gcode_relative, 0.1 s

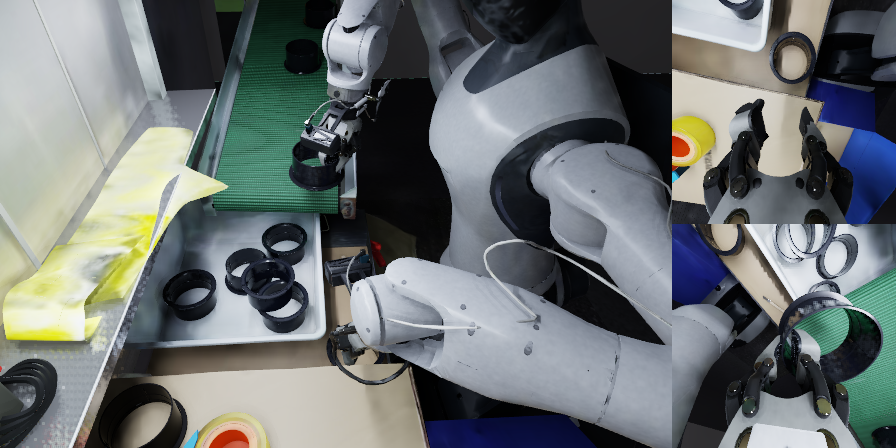R 303 -113 339, 17 12 -98, 78 -63 5, 12. L 303 245 228, 6 -42 -90, -99 -13 0, 43. Camera 402 628 818, -10 -75 -65, -99 14 0

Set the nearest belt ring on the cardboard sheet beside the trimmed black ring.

T1 G91 G1 X-2.3 Y5.0 Z-1.3 A-0.2 B-0.1 C0.7 S0.0
T2 G91 G1 X0.0 Y0.0 Z0.0 A0.0 B0.0 C0.0 S44.3
